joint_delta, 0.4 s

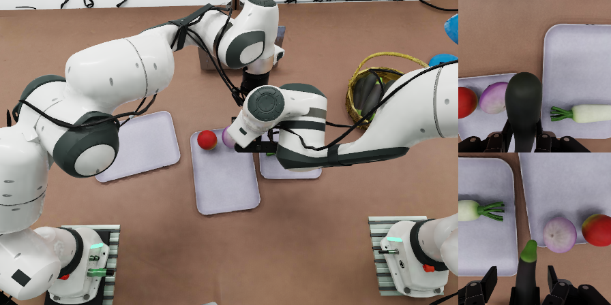R joints 32 14 27 -123 -36 139 -94, 352 -38 173, 29 -1 -96, 1 100 -1, 65. L joints -38 44 -16 -71 -3 102 -51, 408 -36 161, -29 1 -96, -1 -100 -1, 32. Camera -28 45 1025, 32 0 -95, -2 -100 0

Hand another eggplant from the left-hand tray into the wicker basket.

R504517492510478509522501 L502495500495494502501468
